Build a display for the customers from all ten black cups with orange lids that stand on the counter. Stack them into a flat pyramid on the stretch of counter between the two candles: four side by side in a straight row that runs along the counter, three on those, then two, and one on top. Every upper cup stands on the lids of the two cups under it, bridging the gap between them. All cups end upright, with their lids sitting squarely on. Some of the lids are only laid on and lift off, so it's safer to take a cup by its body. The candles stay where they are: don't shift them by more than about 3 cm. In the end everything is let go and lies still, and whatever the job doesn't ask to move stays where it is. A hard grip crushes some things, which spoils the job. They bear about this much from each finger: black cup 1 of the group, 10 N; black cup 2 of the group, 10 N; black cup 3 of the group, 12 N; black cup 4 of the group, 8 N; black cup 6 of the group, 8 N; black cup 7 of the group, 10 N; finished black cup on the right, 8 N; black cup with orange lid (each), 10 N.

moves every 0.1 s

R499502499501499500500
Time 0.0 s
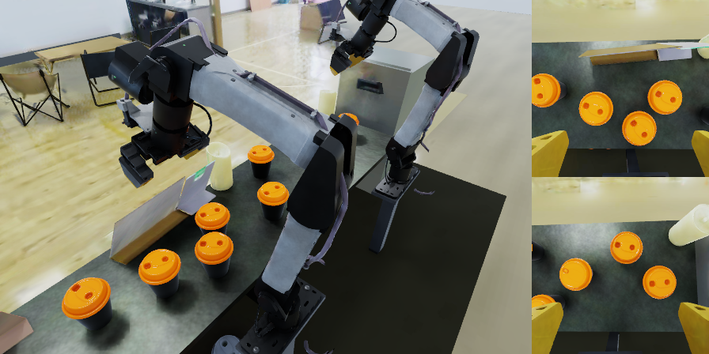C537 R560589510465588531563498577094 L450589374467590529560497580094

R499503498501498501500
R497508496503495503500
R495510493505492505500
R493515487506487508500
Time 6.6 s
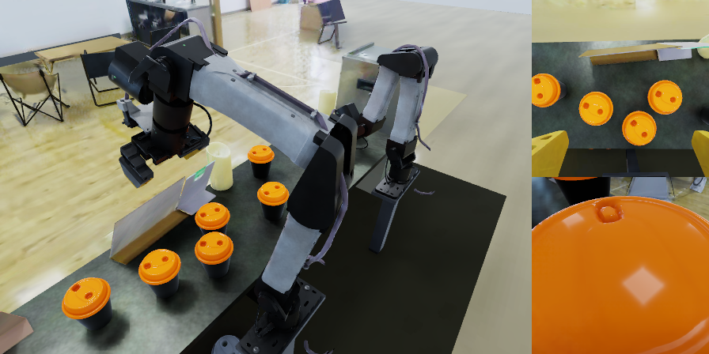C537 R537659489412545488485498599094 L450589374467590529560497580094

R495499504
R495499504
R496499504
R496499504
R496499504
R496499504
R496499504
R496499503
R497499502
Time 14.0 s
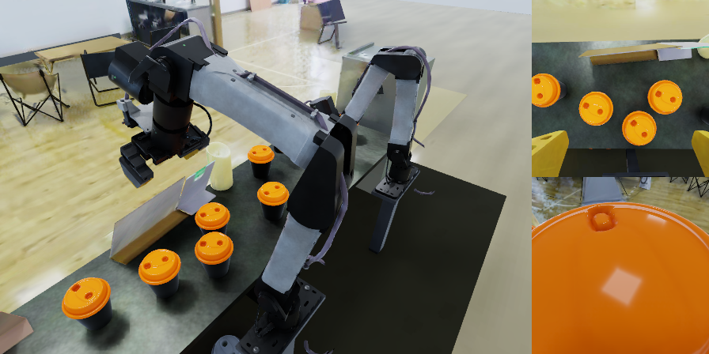C537 R512651496413545519520498598071 L450589374467590529560497580094

R501503501
hold
R501502500
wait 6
R499502500
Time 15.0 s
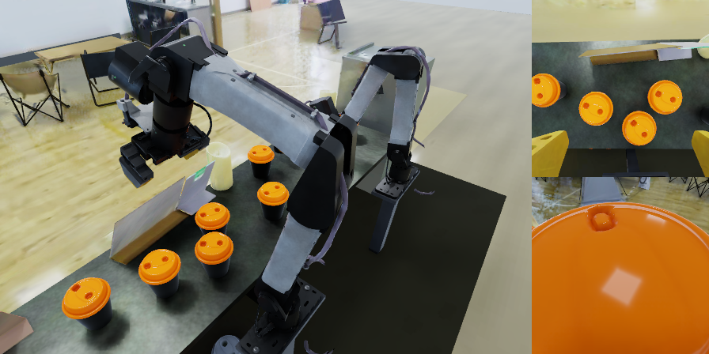C537 R512651496413545519520497598071 L450589374467590529560497580094

R498502501
R494505501
R489504502
R488507502
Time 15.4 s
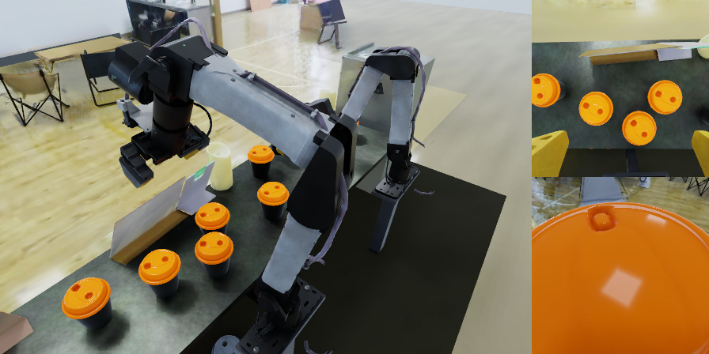C537 R510653496413546519520497598071 L450589374467590529560497580094

R490508502
R493509502
R496506501
R497505500
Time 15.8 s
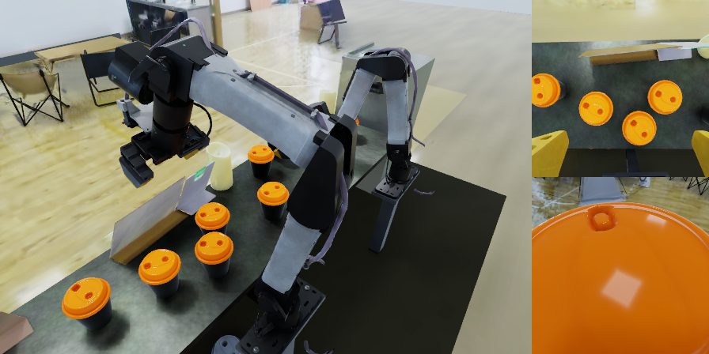C537 R508656497413546519520497598071 L450589374467590529560497580094

R497504500
R497507500
R498506500
R498504500
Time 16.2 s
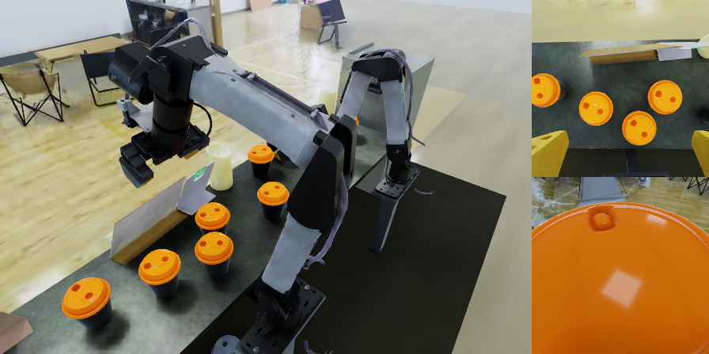C537 R508658497413546519520497598071 L450589374467590529560497580094

R498503500
R498501500
hold
hold
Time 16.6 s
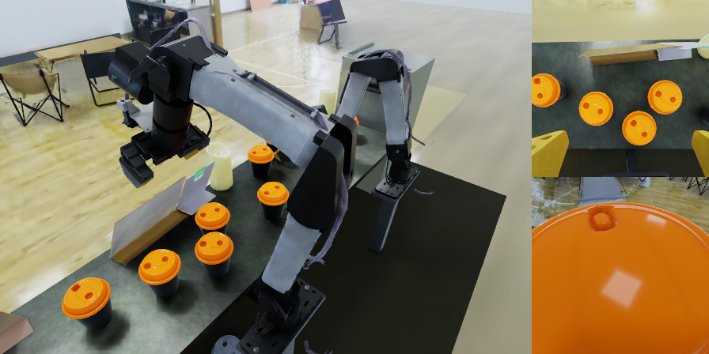C537 R508659497413546519520497598071 L450589374467590529560497580094

hold
R499500499500500500523
R499500500500500500523
R500500500500500500512
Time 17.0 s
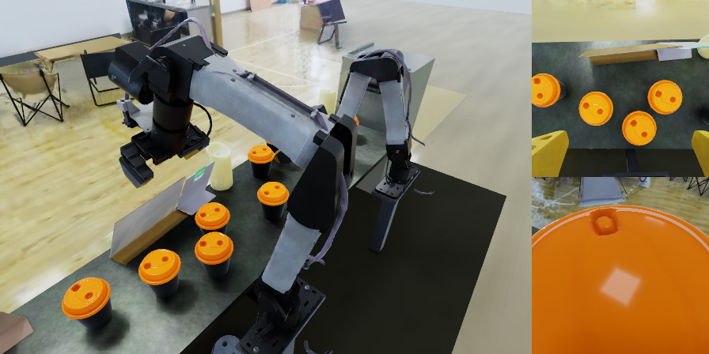C537 R507659497413546519520497598093 L450589374467590529560497580094

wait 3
R503498499
R506496499
R513490497
R519485496
R524479495
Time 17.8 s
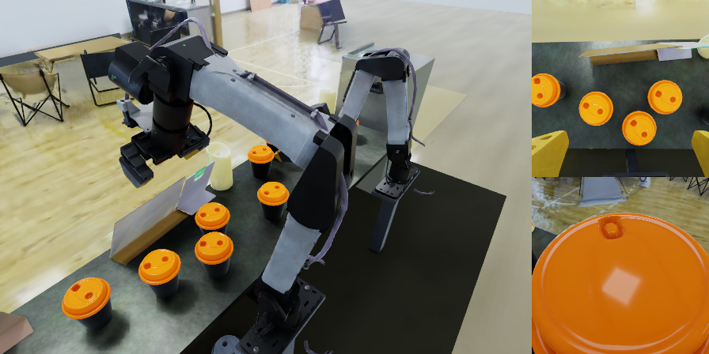C537 R510656496413546519520497598093 L450589374467590529560497580094

R526479495
R526479496
R525479495
R526477495
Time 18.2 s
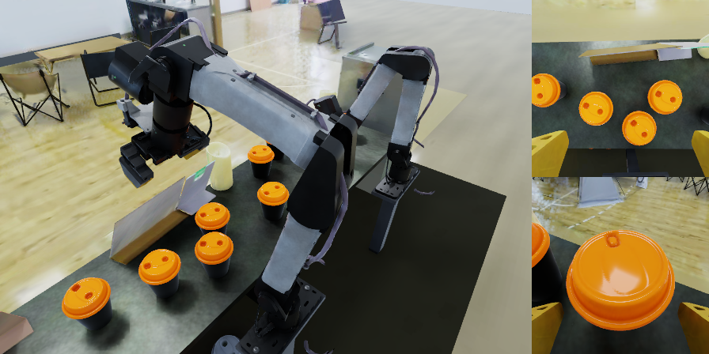C537 R516648495414546520522498598093 L450589374467590529560497580094

R527475494
R528469498501502501500
R529465501501506501500
R527469509501513501500
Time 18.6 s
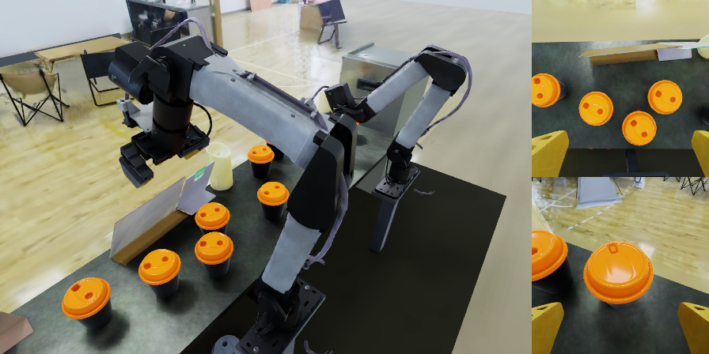C537 R524637494414546523524498597093 L450589374467590529560497580094

R523473517501520501500
R520482522500526500500
R517484523500528501500
R515485522501529502500
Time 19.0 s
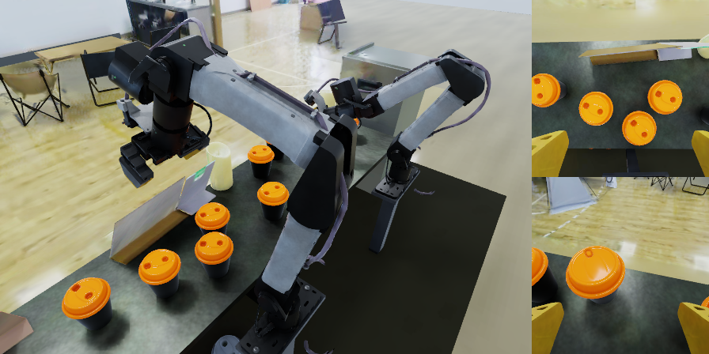C537 R529633498421547538542497591093 L450589374467590529560497580094

R516488521501530502500
R517491520501531502500
R518492519502531502500
R519493519502532502500
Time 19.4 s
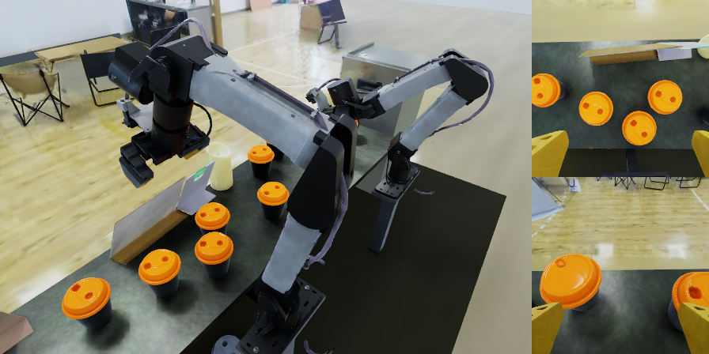C537 R531632502435547560566497575093 L450589374467590529560497580094

R521497519501532501500
R522500519501533501500
R522500518502532502500
R523500517503532503500
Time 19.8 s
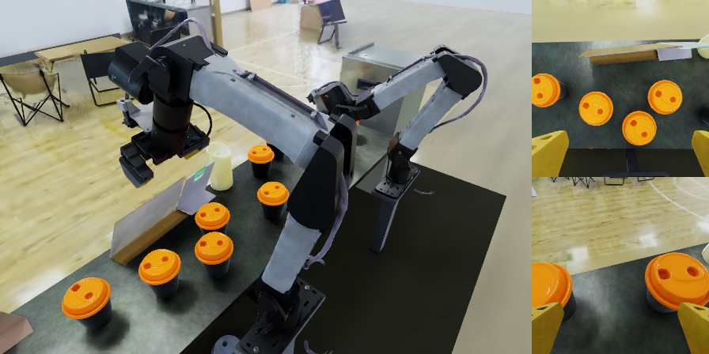C537 R536634505456548576585495553093 L450589374467590529560497580094

R524501516503532503500
R524502515503531503500
R523501515504529504500
R520499513504525505500
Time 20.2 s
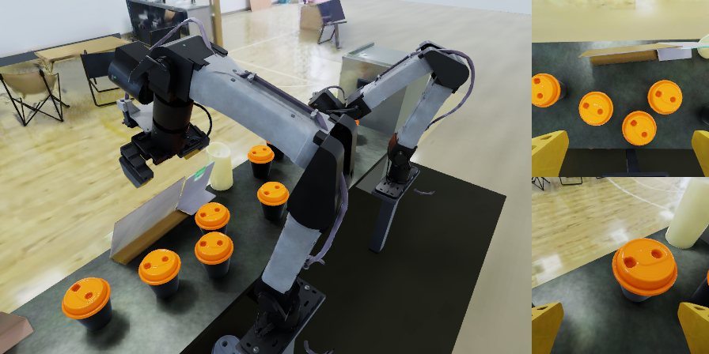C537 R541638509479549585596492528093 L450589374467590529560497580094

R517498511504521505500
R513497508504516505500
R510496506504512504500
R507496504503508503500
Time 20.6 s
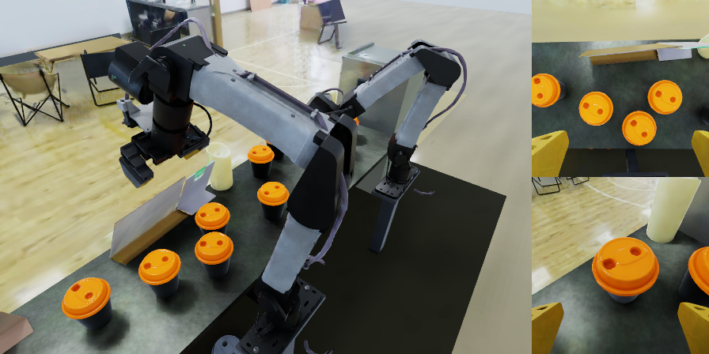C537 R544639511490547588599496514093 L450589374467590529560497580094

R505495503503505502500
R504495502502504500500
R504496502502503499500
R503496502502502500500
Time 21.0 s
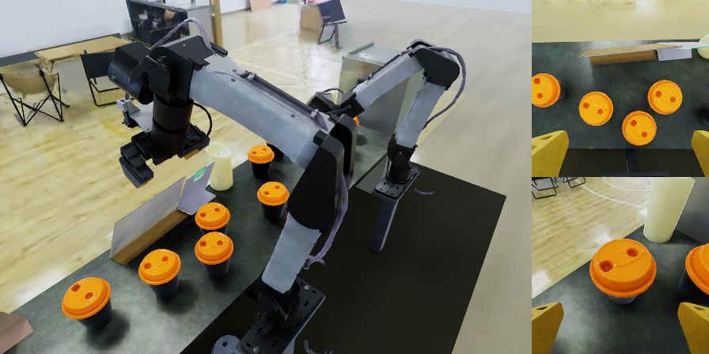C537 R544638512492547588599497511093 L450589374467590529560497580094

R503497502
R504497501
R504497501
R504497501
R504497501
R504497501
R504497501
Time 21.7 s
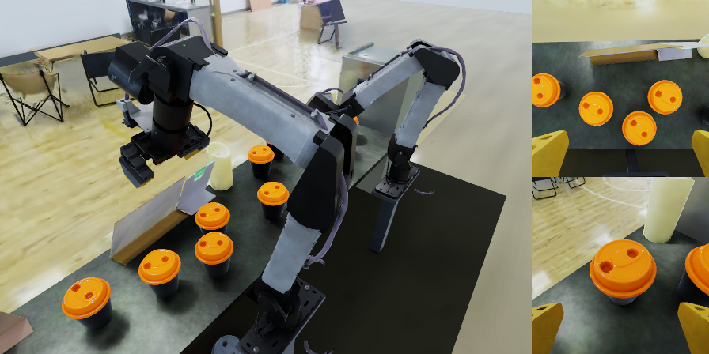C537 R544638512492546588599497511093 L450589374467590529560497580094

R504497501
R503498501
R502499500
R502499500
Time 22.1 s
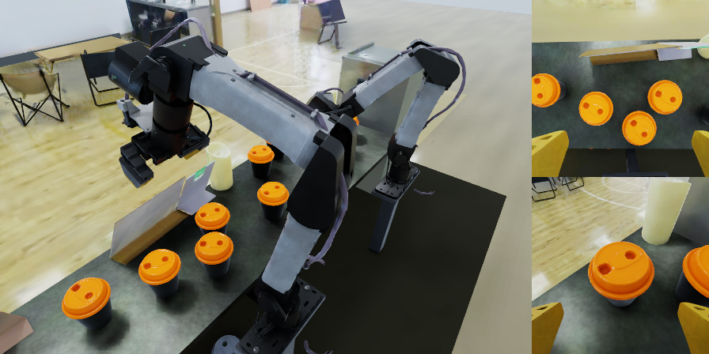C537 R544638512493545589599497510093 L450589374467590529560497580094

R502499500
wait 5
R501503501
R501507502500501499500
R500518506500503499500
R500528510500505498500
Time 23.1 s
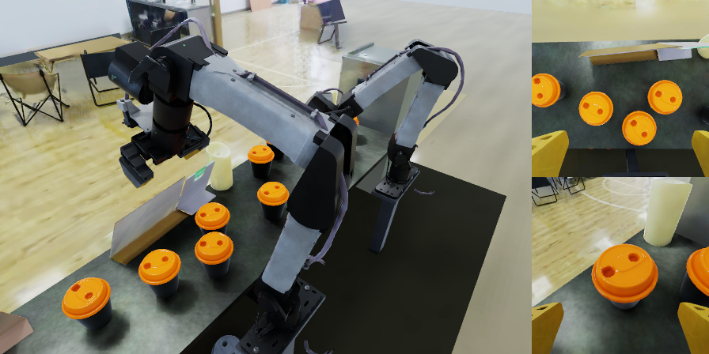C537 R543637513492544589600499509093 L450589374467590529560497580094

R502538515499505497500
R505541519499506496500
R508540521498506495500
R508538520498505494500
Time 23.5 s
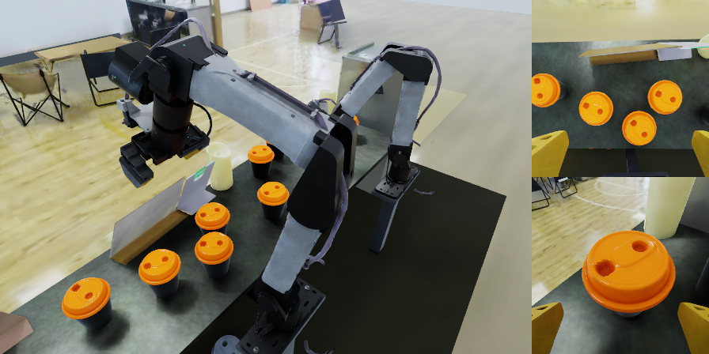C537 R541648519498543590600501502093 L450589374467590529560497580094

R508528515497503494500
R507525513497501494500
R504520513497501496500
R504521512497500496500
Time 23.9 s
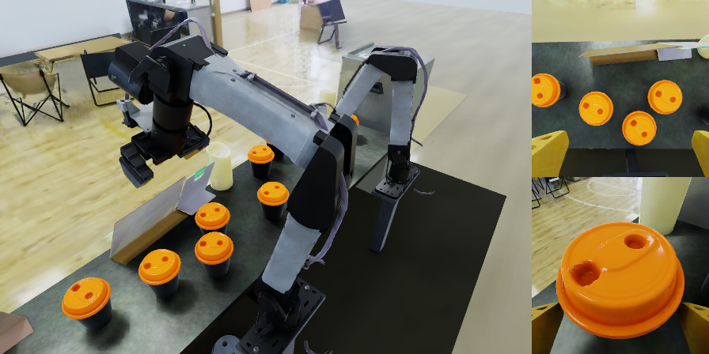C537 R542653524502543590600499498093 L450589374467590529560497580094

R502518510497500496500
R501515509497499497500
R501514509497499497500
R500513510497499498500
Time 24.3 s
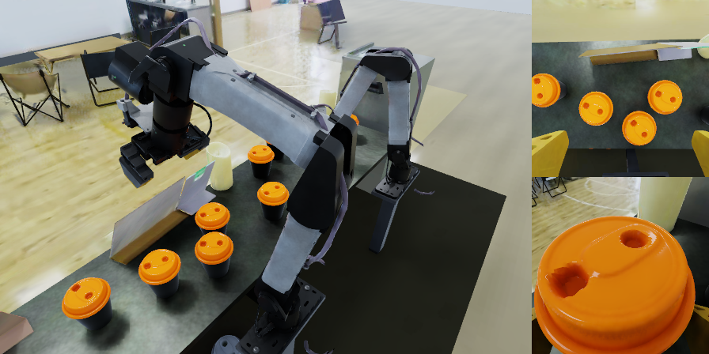C537 R543656526503543590600498497093 L450589374467590529560497580094

R500514510497499498500
R499511507497499498500
R498510507497499498500
R497509507
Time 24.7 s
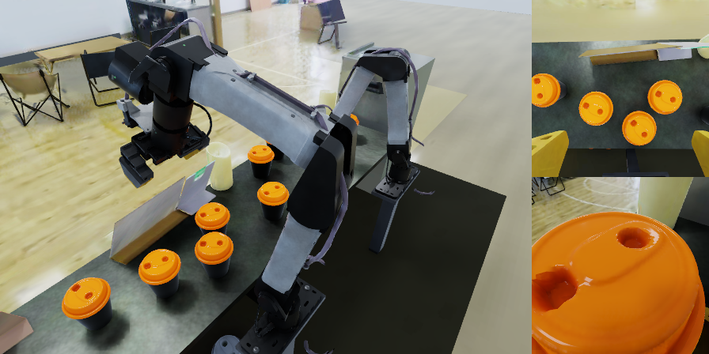C537 R543657528504544590600497497093 L450589374467590529560497580094

R498509507
R498508505
R497507504
R497507504
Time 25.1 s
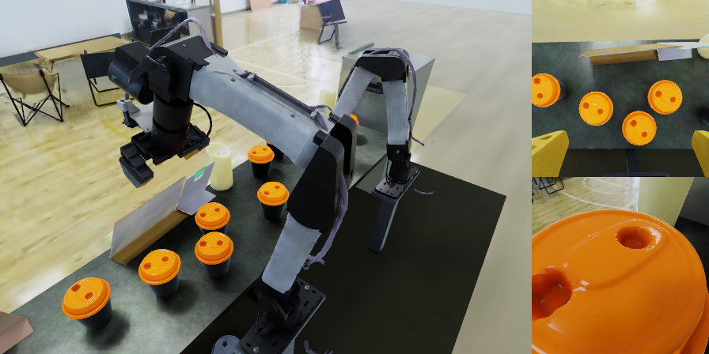C537 R544658528504544590600496497093 L450589374467590529560497580094

R497506504
R497506504
R497506504
R497506504
R497506504
R497506504
R498505503
R499503501
